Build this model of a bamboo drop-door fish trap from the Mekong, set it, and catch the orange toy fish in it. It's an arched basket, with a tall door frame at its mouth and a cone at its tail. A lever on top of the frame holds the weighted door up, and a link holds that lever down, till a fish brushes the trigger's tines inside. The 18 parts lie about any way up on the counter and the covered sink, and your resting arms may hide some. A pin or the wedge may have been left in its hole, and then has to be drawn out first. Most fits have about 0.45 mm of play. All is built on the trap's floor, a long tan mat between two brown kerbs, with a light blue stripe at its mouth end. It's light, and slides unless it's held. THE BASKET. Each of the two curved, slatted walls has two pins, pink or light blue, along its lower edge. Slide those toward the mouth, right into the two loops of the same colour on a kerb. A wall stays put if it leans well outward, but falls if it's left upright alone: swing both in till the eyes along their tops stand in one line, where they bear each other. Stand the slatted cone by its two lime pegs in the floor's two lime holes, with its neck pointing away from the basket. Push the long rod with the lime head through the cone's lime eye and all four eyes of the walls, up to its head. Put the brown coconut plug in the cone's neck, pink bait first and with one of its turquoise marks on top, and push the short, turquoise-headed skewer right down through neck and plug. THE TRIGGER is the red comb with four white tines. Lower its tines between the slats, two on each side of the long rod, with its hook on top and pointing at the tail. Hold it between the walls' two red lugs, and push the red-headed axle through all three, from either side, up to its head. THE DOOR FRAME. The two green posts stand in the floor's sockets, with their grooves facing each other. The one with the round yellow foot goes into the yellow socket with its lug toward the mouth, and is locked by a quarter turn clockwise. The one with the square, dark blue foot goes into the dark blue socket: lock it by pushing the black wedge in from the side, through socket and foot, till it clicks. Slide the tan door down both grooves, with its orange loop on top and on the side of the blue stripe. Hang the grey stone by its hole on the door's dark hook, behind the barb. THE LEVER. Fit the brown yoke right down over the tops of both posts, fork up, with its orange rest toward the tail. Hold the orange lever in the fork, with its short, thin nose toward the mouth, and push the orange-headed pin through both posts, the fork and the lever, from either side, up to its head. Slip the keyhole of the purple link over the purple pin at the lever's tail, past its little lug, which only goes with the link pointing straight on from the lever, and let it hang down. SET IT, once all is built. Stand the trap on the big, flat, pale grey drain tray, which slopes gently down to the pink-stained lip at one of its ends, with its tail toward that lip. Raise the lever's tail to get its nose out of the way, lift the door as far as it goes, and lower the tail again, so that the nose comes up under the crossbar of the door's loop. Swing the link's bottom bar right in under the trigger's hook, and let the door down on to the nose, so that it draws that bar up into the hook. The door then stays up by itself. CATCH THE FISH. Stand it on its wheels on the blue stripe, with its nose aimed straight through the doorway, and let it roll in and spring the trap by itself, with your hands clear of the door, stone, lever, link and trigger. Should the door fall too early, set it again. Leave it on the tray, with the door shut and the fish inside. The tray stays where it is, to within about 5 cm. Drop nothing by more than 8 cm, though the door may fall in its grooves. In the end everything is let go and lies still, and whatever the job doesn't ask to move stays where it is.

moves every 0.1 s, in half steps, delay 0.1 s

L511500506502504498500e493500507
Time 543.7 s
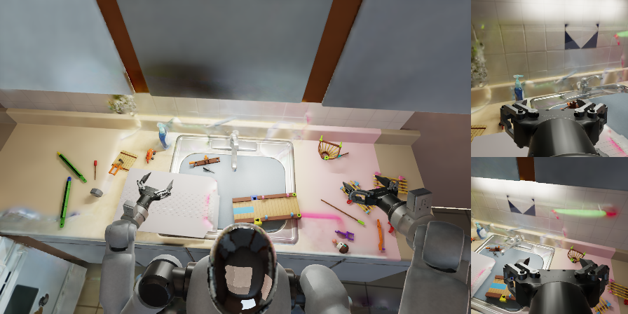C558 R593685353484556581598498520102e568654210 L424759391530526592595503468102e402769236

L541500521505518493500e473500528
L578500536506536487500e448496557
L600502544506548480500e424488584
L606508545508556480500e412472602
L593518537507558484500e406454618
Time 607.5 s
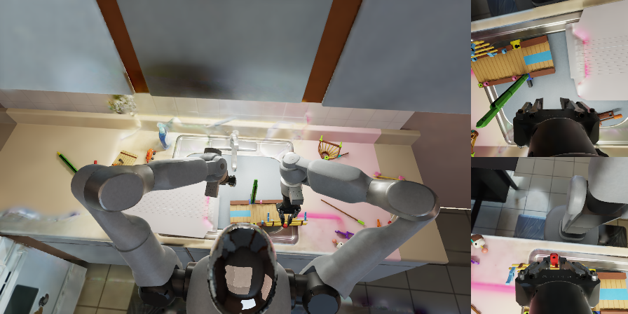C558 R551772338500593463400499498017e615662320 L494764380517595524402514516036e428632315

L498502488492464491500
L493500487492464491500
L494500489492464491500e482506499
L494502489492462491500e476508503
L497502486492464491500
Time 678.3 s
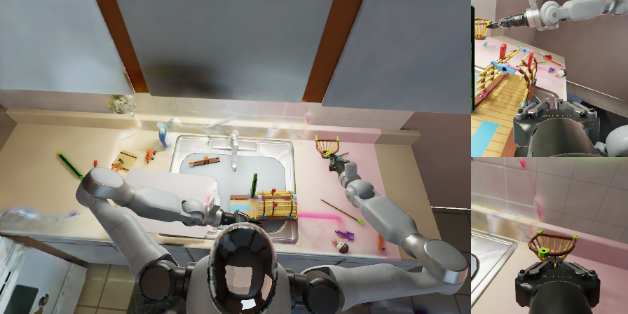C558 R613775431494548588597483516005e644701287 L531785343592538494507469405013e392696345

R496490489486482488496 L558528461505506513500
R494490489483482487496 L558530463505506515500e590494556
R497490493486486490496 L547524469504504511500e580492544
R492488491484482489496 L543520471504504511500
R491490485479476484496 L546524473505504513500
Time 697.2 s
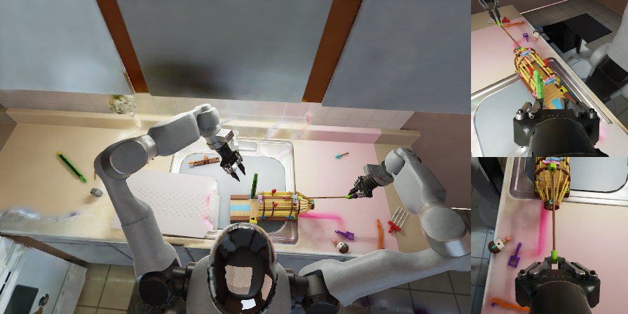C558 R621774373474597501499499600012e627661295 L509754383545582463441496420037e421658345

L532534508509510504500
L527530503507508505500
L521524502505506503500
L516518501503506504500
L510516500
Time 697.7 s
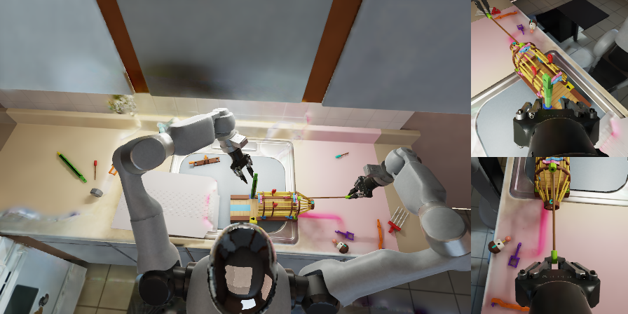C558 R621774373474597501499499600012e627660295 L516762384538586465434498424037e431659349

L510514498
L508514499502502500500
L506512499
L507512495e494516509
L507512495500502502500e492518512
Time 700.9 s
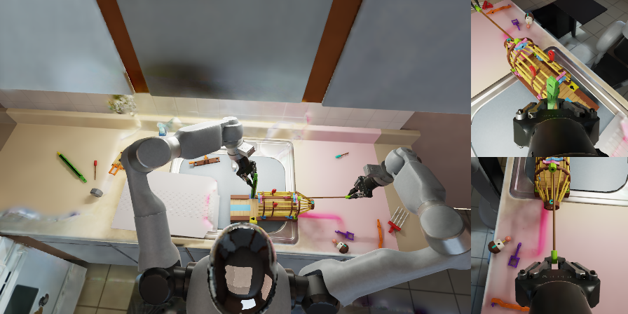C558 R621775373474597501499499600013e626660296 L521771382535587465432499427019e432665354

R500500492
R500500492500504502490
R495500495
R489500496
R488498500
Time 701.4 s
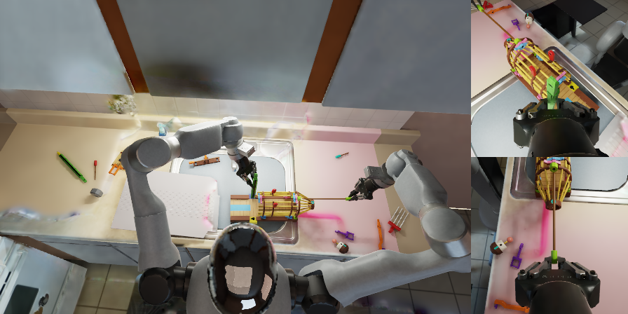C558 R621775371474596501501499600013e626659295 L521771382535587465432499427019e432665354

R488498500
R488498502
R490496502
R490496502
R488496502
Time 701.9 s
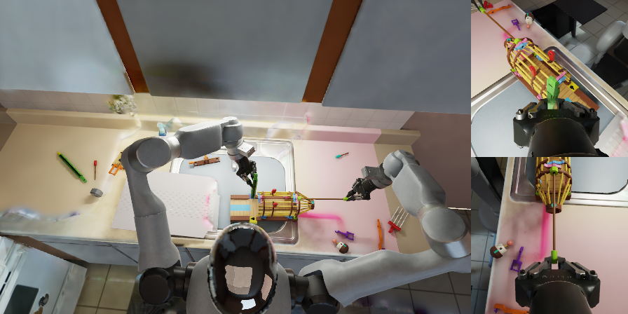C558 R619775371473596501501499600013e626659294 L521771382535587465432499427019e432665354

R490496502
R490496502
R488496502
R486498501
R484498501
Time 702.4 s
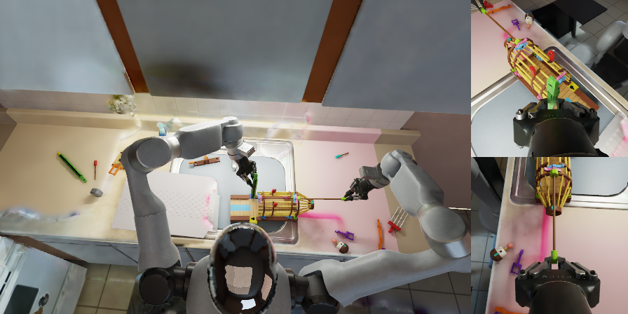C558 R616775371473596501501499600013e625658294 L521771382535587465432499427019e432665354

R484498501
R484496501
R484496501
R484496503
R484496503
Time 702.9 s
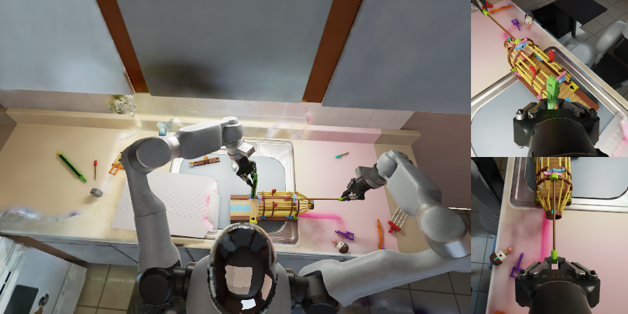C558 R613775370474596501501499600013e625657294 L521771382535587465432499427019e432665354

R484498501
R484498501
R484496501
R484496501
R482496501
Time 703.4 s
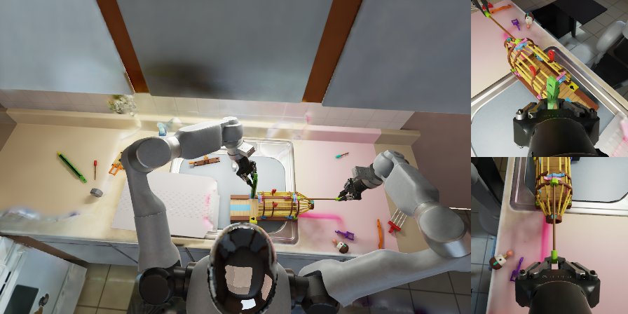C558 R610775370474596501501499600013e624656294 L521771382535587465432499427019e432665354

R482498503
R484498503
R484498501
R484498501
R484498501
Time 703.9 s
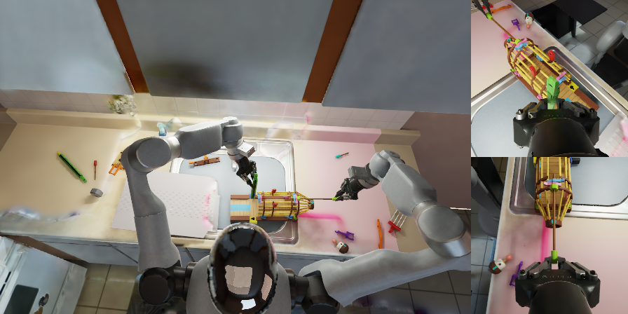C558 R606775371474596501501499600013e623656295 L521771382535587465432499427019e432665354

R484496501
R484496501e491490504
R484496501e489490504
R484498501
R484498501
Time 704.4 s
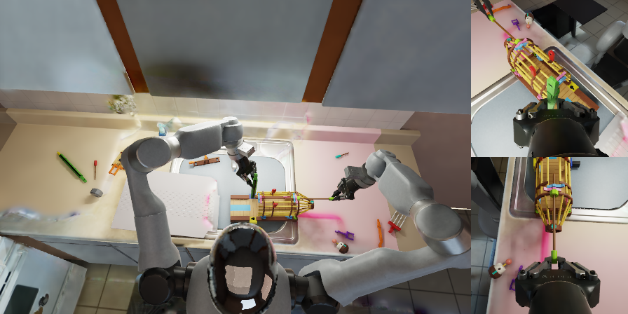C558 R603775371474596501501499600013e622654296 L521771382535587465432499427019e432665354

R484498501
R484498501
R484498501
R484498501
R484498501
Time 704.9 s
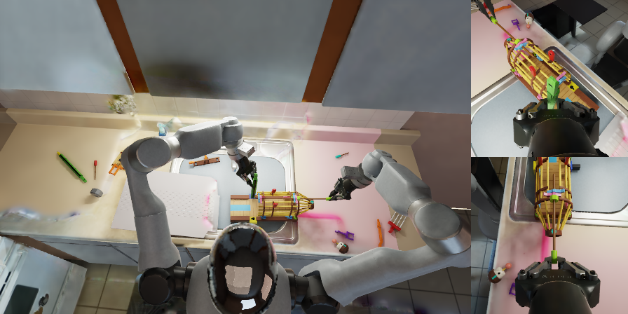C558 R600775371474596501501499600013e621653296 L521771382535587465432499427019e432665354

R484498501
R484498501
R484498501
R484498501
R484498501
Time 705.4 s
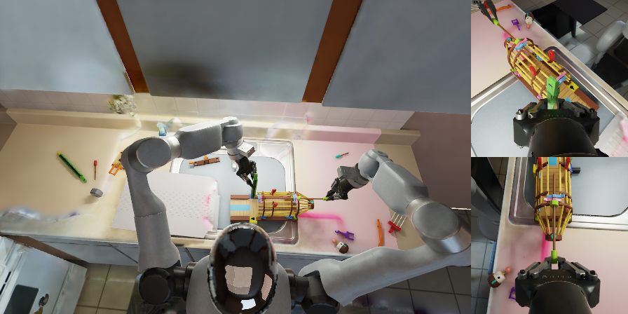C558 R596775371474596501501499600013e620653296 L521771382535587465432499427019e432665354

R482498501
R482500501
R484500501
R484498499
R484498499
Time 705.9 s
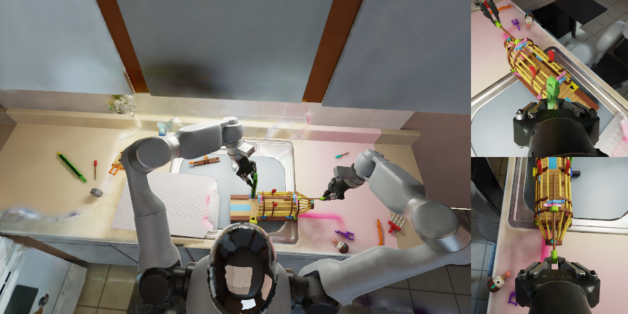C558 R593775371474596501501499600013e619652297 L521771382535587465432499427019e432665354

R484498501
R484498501
R484500501
R484500501
R484498499
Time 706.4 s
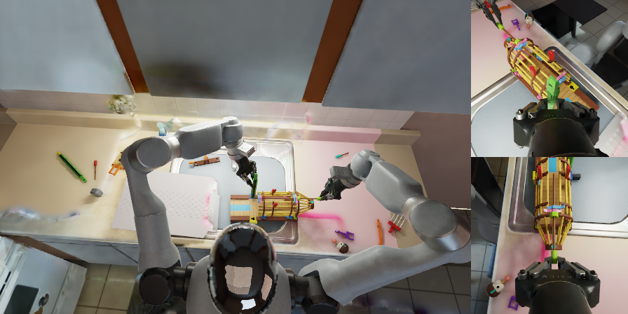C558 R590775371474596501501499600013e618651298 L521771382535587465432499427019e432665354

R484498499
R484498501
R484498501
R484500501
R484500499
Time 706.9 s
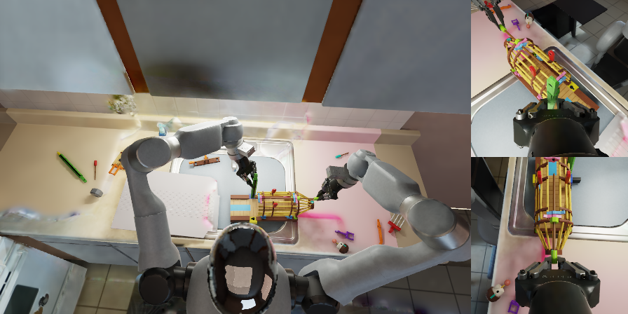C558 R587775371474596501501499600013e617651298 L521771382535587465432499427019e432665354

R484498499
R484498499
R484498501
R484500501
R484500501
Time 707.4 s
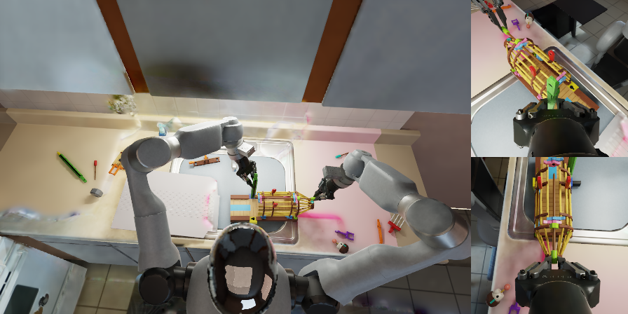C558 R583775370474596501501499600013e616650299 L521771382535587465432499427019e432665354

R484498499
R484498499
R484498499
R484500501
R484500501
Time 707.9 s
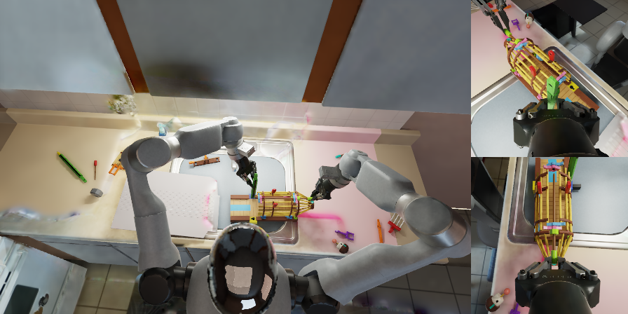C558 R580775370474596501501499600013e615649300 L521771382535587465432499427019e432665354

R484498499
R484498499
R484498499
R484500501
R484500501
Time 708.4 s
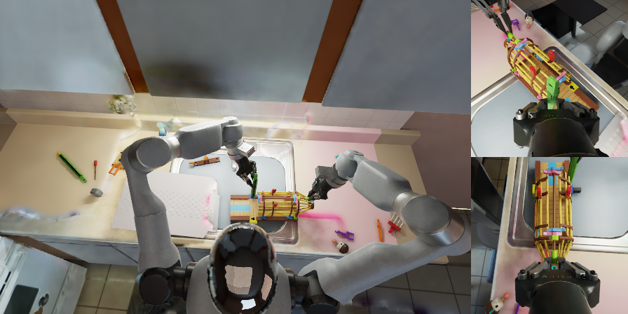C558 R577775370474596501501499600013e614649301 L521771382535587465432499427019e432665354

R484498499
R484498499
R484498499e487492507
R484500499e487492507
R484500501
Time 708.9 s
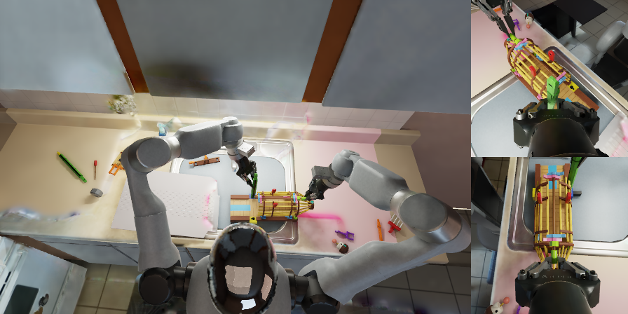C558 R573775370474596501501499600012e613648302 L521771382535587465432499427019e432665354

R484498501
R484496499
R490498500
R486496501
R482496499
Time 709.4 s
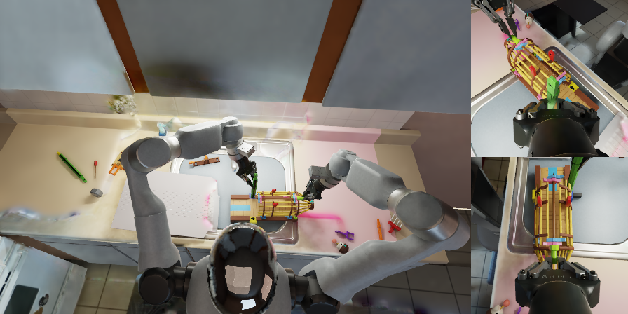C558 R571775370474597501501499600012e611647303 L521771382535587465432499427019e432665354

R482496501
R486496501
R488496500
R488496500
R488496500
R488496500
R488496500
R488496500
R488496500
R492496500
R498498500
R502498500
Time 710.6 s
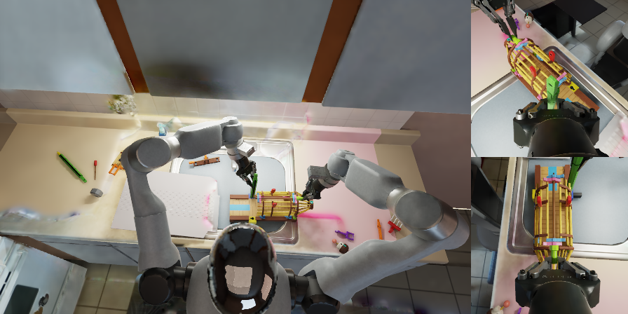C558 R571775370475597501502499600012e611647303 L521771382535587465432498427019e432665354

R506498501
R504498501
hold
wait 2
R500498500500500500519
R500498500500500500519
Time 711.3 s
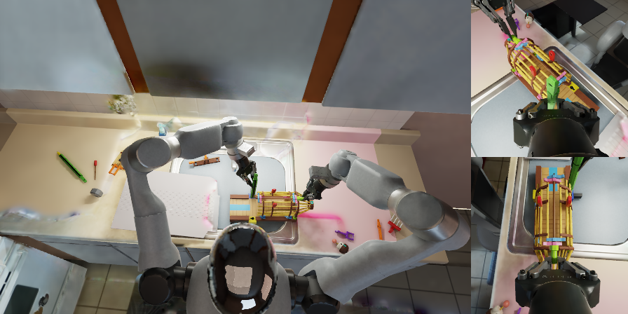C558 R571775370474596501501499600013e612647303 L521771382535587465432499427019e432665354

R500500502500500500516
R500500500500500500505
hold
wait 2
R504486499
R508470499
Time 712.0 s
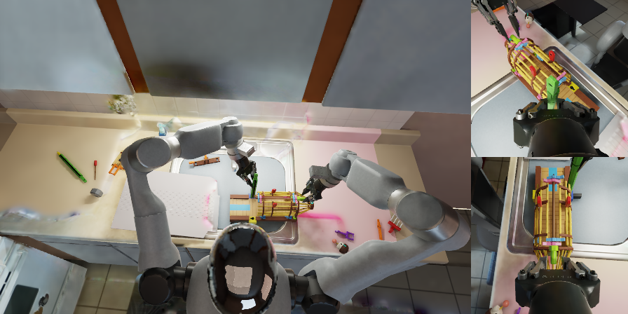C558 R571774370474596501501499600030e612647302 L521771382535587465432499427019e432665354

R520462496500504500500
R530464488500510500500
R543480471498518500500
R551496458498524502500
R534502467498516502500
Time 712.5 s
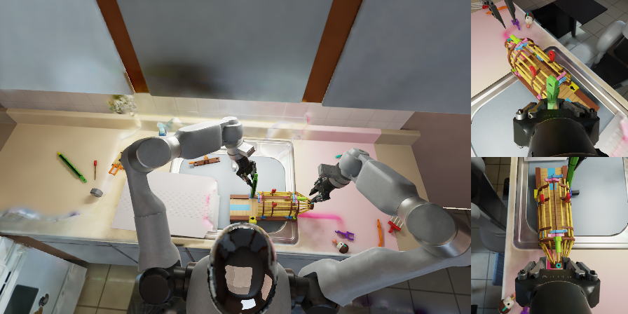C558 R578767366474596502509501600030e613645293 L521771382535587465432499427019e432665354

R531512468496516503500
R541520460496522501500
R548526450496526503500
R546526451496526503531
R548528450494526503531
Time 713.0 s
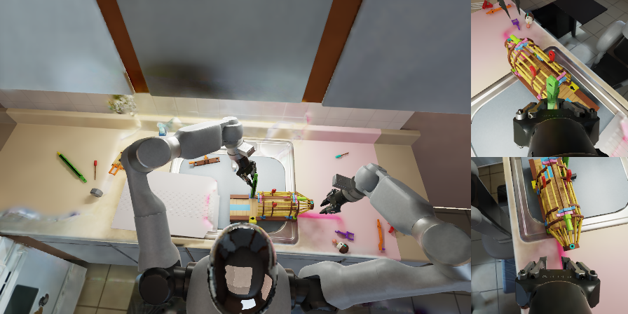C558 R589771356472596504528504596034e618647282 L521771382535587465432499427019e432665354

R548526450494526503522
R548526452496528503506
R548526452496528503500
R546526451496526503500
R548526452496526503500
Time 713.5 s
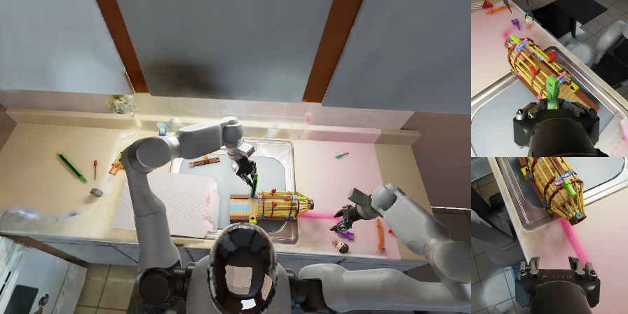C558 R601778344471596507549508587061e619648272 L521771382535587465432499427019e432665354

R548526450496526503500e494496479
R548526452496526503500
R548524452494526501500
R545522459496522501500
R539518468498518500500
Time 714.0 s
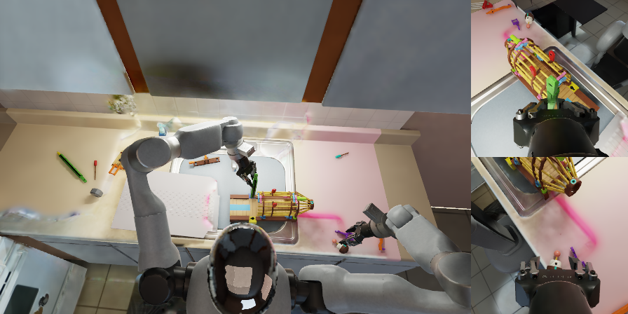C558 R612785333470595510566513574061e619648266 L521771382535587465432499427019e432665354

R532512476498516500500
R520506486498510498500
R518506488500508498500
R516506489500508500500
R516506487498506500500
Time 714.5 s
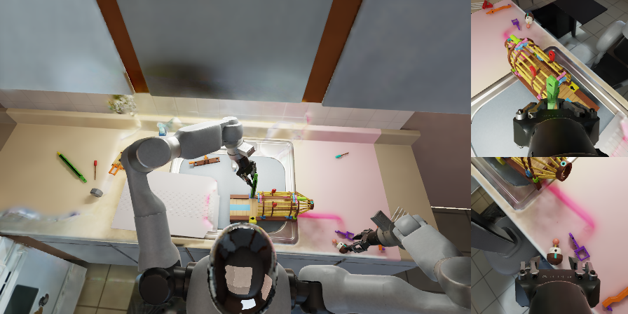C558 R617788327471595511573515566061e619648265 L521771382535587465432499427019e432665354

R515504491500506500500
R513506491
R513506491500506500500
R513504493500506500500
R513504493500506500500
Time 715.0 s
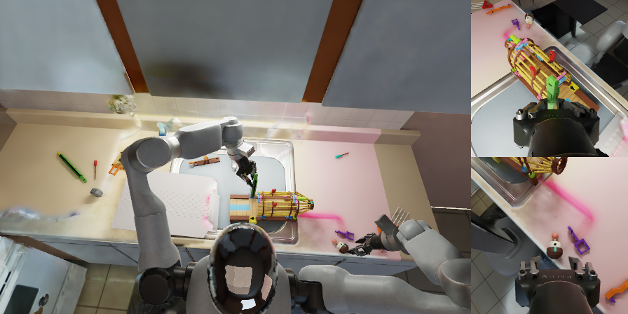C558 R620789325471595512576515563061e619649264 L521771382535587465432499427019e432665354

R507502497
R504500499
hold
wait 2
R499502504491498494500
R497504507483498487500
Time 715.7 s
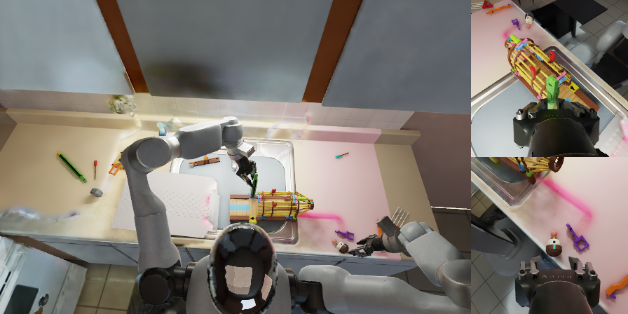C558 R621790324472595511578516561061e619649265 L521771382535587465432499427019e432665354

R490504512477496484500
R488504510472494481500
R486506513470492479500
R486506513470494479500
R488514510472494483500
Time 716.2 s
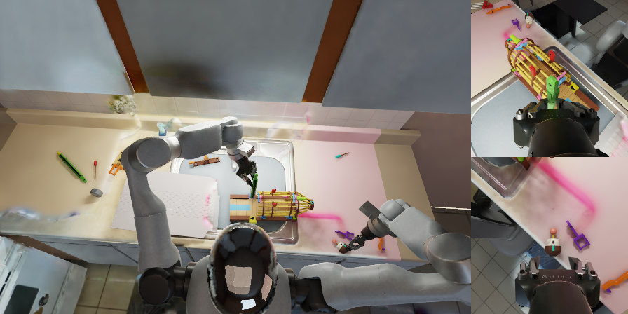C558 R619791326488599489579517559061e618647279 L521771382535587465432499427019e432665354

R491520508476494482500e453488627
R494534499484496489500e451490615
R502538489490496492500
R501536485493498497500
R496520491e472500548
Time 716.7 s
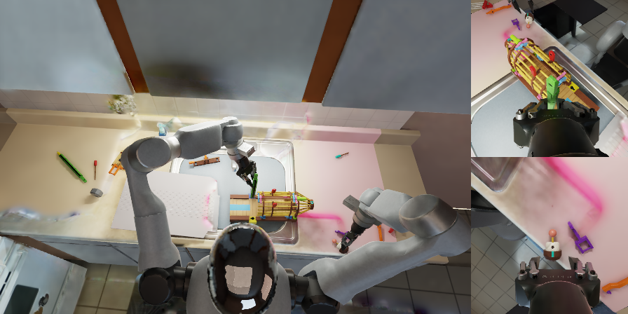C558 R618798327498597475579517559061e612647301 L521771382535587465432499427019e432665354

R499518492e465496551
R508516490
R504518489
R501516494e487504527
R497514494e483502530
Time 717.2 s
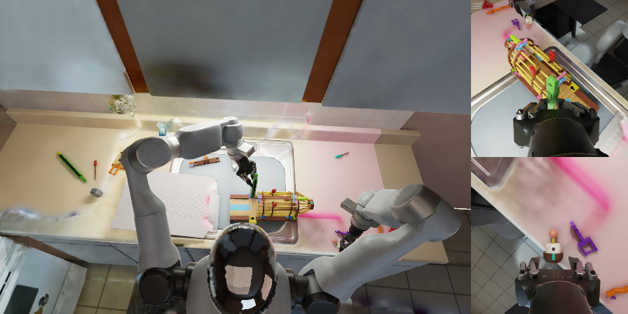C558 R617802326498596474578518559061e609648309 L521771382535587465432499427019e432665354

R502512491
R503512493
R500514492
R499510494e491504516
R497504496e488500514
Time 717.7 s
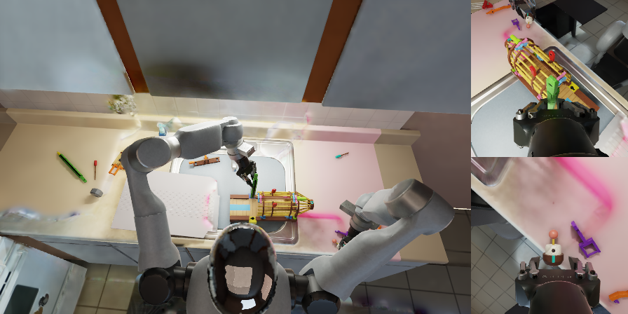C558 R617805325498596474578518559061e607649313 L521771382535587465432499427019e432665354

R501500496
R502502498500500498460
R502502498500500498460
R499500496498500500460
R499500496498500500460
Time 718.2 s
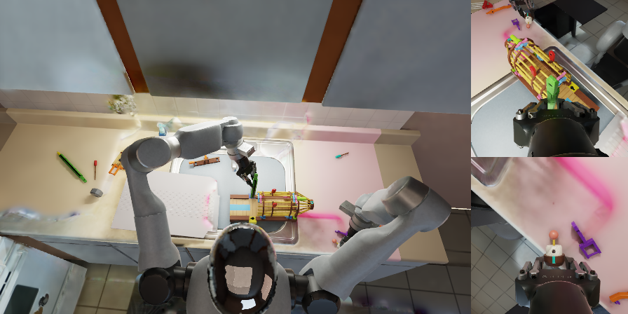C558 R617805325499596474579517559043e606649314 L521771382535587465432499427019e432665354

R500500500500500500460
R502500502500500500460
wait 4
R500486500
R500472498
R499454504
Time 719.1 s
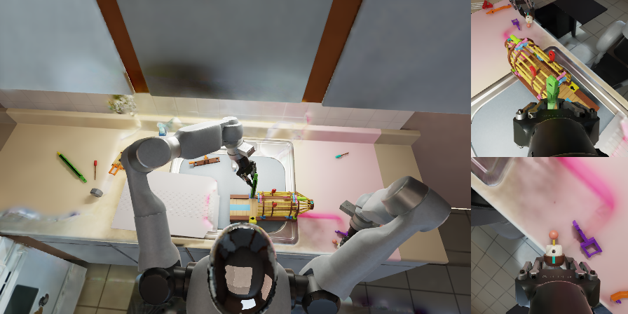C558 R617804325498596473579518559043e605648314 L521771382535587465432499427019e432665354

R497444507502496500490
R496446521504490499490
R490452530506484501490
R483470548509476502490
R481484559511470504490
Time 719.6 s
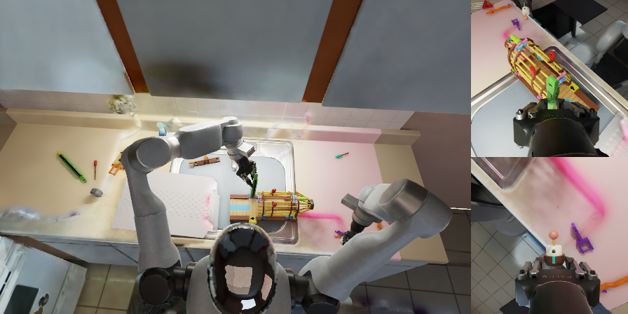C558 R616792329500597475573517566043e599641309 L521771382535587465432499427019e432665354

R477494563511466504490
R478498567511466504490
R476502568511464504490
R479504569511464504490
R476504568511464504490
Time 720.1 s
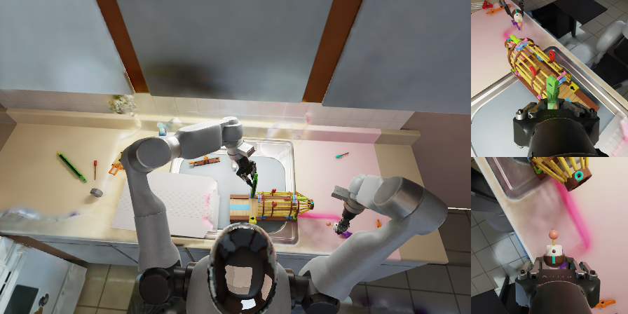C558 R611791344503599485549512586043e597641310 L521771382535587465432499427019e432665354

R477502570511464504490
R476502568511466504490
R479502563509468502490
R485502541507480503490
R488500535507484503490
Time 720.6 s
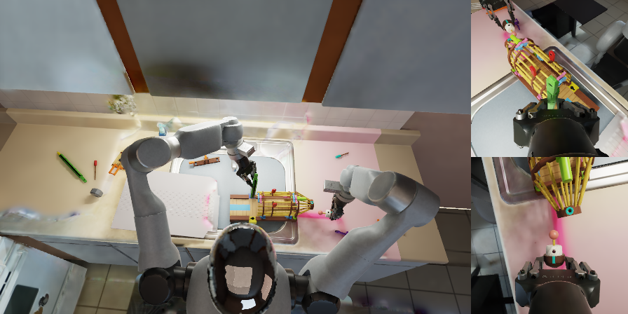C558 R606792360503600494521505598043e596643315 L521771382535587465432499427019e432665354

R490502532504484501490
R488502531504484501490e492504514
R491500526504486501490
R495500515502492502490
R496500513502494502490
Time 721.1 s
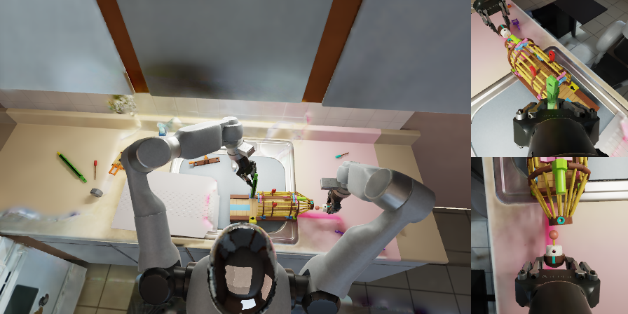C558 R603792366502600498509502600043e595644317 L521771382535587465432499427019e432665354

R496500513502494502490
R495500515502492502490
R495500515502492502490
R495500515502494502490
R494500513502494500490
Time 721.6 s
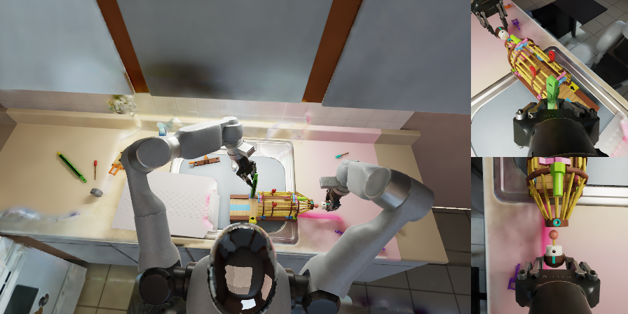C558 R603792369501600500503500600043e595644318 L521771382535587465432499427019e432665354

R495500507
R496500503
hold
hold
R490500500498502502490
R484502499497502505490
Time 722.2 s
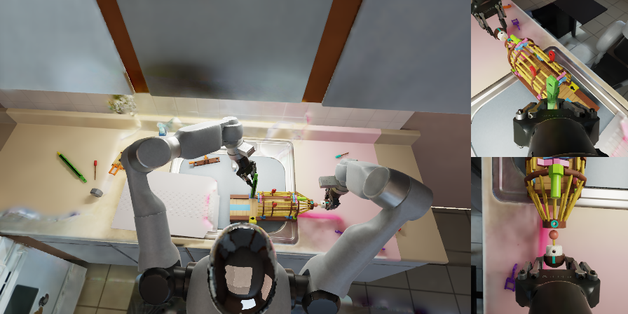C558 R602792370501600500501500600043e595645319 L521771382535587465432499427019e432665354

R482502499495502505490
R482502499493504507490
R480500502493504507490
R482500501495504505490
R480502502
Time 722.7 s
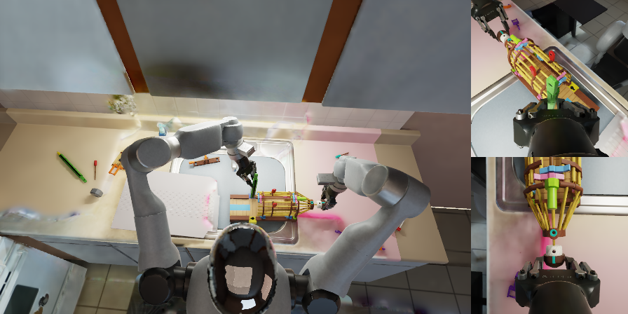C558 R597793370496600495503505600043e595646321 L521771382535587465432499427019e432665354

R482502499
R480500500
R479500498
R485498499499500496490
R491498498500500492490
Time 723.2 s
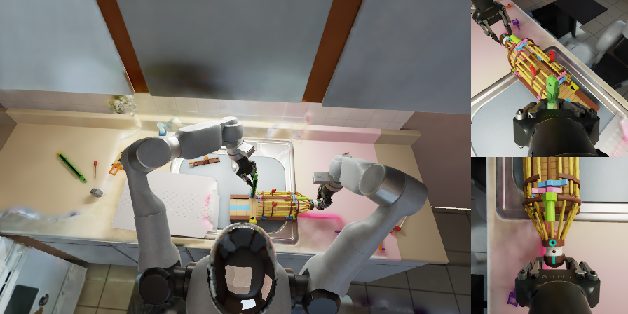C558 R593793370496600495504505600043e594646322 L521771382535587465432499427019e432665354

R490500500500494498490
R488500500500490508490
R492500501500498512490
R494502499500508512490
R494500499500512502490
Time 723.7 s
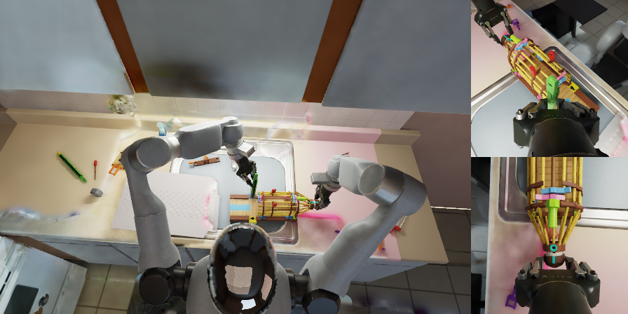C558 R590793370493600495501505600043e593646322 L521771382535587465432499427019e432665354

R496498499500512492490
R492498500500502488490
R490496502500492490490
R488498502500488500490e507502497
R486502503500488508490e527508493
